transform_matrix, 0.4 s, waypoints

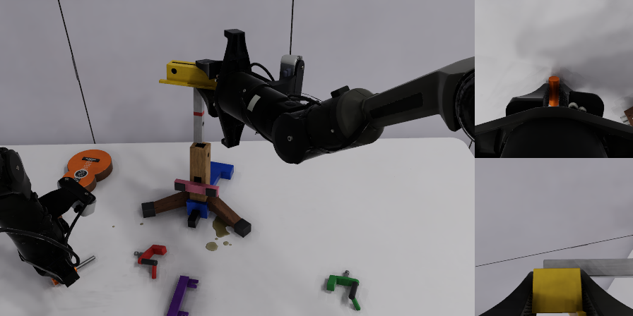R 466 -9 258, 85 50 -12, -17 5 -98, 27. L 319 221 15, 10 -14 -98, 78 63 -1, 11. Camera -181 -3 618, 78 -6 -62, -8 -100 0
right matrix: 0.490 -0.170 0.855 0.466 -0.862 0.054 0.505 -0.009 -0.132 -0.984 -0.120 0.258; gripper: 0.027
left matrix: -0.621 0.777 0.099 0.319 0.764 0.629 -0.145 0.221 -0.175 -0.014 -0.984 0.015; gripper: 0.011

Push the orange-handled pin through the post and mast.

right matrix: 0.489 -0.170 0.855 0.466 -0.862 0.053 0.504 -0.009 -0.131 -0.984 -0.121 0.259; gripper: 0.000
left matrix: -0.615 0.781 0.108 0.321 0.768 0.625 -0.142 0.220 -0.178 -0.004 -0.984 0.029; gripper: 0.000
